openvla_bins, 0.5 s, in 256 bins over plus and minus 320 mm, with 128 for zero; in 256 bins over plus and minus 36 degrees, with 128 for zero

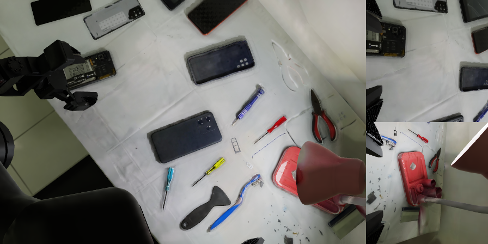R 210 279 862, 57 -53 63, 73 67 -9, 82. L -223 -110 989, 54 -9 84, 38 92 -14, 82. Camera 1022, 0 -15 -99

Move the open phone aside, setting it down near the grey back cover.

128 128 128 128 128 128 255 108 120 135 118 109 140 255
